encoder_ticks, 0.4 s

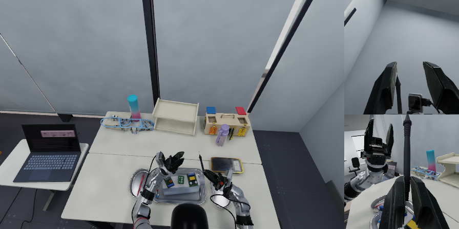R joints -21 -38 -12 -18 64 32 40, 301 -95 245, 50 82 28, 87 -44 -23, 8. L joints -49 27 -16 5 -89 7 -41, 326 22 342, 21 -64 74, -95 3 30, 37. Camera -75 47 1052, 68 3 -73, 5 -100 0
1814,1618,1908,1842,2772,2415,2508,8,1496,2359,1865,2102,1035,2128,1577,37

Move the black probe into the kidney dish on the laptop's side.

1614,1806,2006,1996,2843,2380,2553,0,1494,2355,1858,2095,1035,2127,1585,36
